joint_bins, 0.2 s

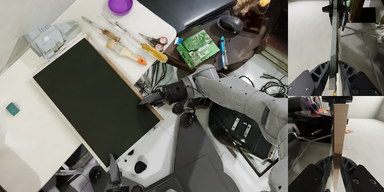R joints -65 -55 31 -55 -90 -45 -64, 384 -53 128, 13 99 -1, 0 1 100, 18. L joints 139 -95 -90 -97 106 -12 44, 255 114 128, 97 -25 0, 0 0 -100, 18. Camera 163 42 1068, 24 -12 -96, -44 -90 0

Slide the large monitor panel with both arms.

107 136 138 96 146 140 157 0 132 142 119 125 120 115 132 0
